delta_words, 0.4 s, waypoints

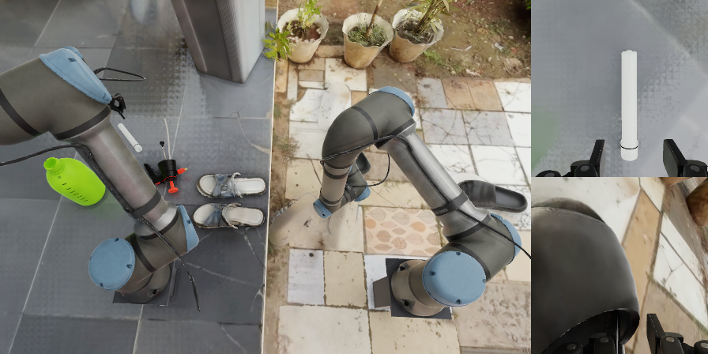R 358 1218 730, 39 60 70, 71 -68 18, 28. L -606 990 708, 1 100 -1, 76 0 65, 51. Camera 1269, -3 91 42, 100 3 0

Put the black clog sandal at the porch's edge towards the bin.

R right 2 down 2 away 4 tipaway 0 close 27 L right 0 open 1
